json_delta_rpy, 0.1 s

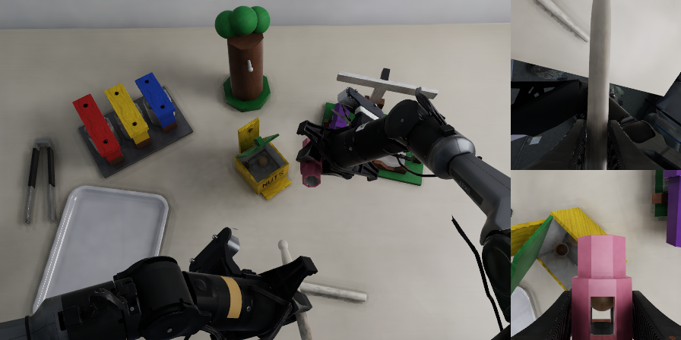R 356 -102 108, 16 53 -83, -28 -79 -55, 38. L 89 -50 229, 8 -65 -76, 45 -66 60, 14. Camera -2 1 856, 41 0 -91, 0 -100 0

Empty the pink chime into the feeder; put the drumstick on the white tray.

{"right": {"position": {"x": -5.9, "y": 12.4, "z": 2.3}, "rotation": {"roll": 3.4, "pitch": 1.5, "yaw": 0.1}, "grip": 0.28}, "left": {"grip": 0.00}}
